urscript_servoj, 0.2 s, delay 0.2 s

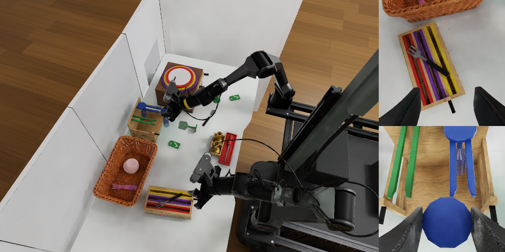R joints 35 123 -88 -55 24 79, 508 -36 141, 73 14 -67, 8 -99 -13, 42. L joints -2 56 -35 -3 34 16, 268 293 222, 61 -4 -79, -20 -97 -10, 50. Camera 206 568 1107, 15 -50 -85, -96 -29 0
servoj([0.6128, 2.1522, -1.5375, -0.9534, 0.4153, 1.3866]) # right
rq_move(148) # right
servoj([-0.0418, 0.9715, -0.6162, -0.0578, 0.5896, 0.2742]) # left
rq_move(127) # left

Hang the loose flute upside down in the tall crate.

servoj([0.6140, 2.2012, -1.6025, -1.0033, 0.5213, 1.3462]) # right
rq_move(255) # right
servoj([0.1573, 0.9397, -0.6778, -0.1822, 0.7609, 0.3783]) # left
rq_move(126) # left
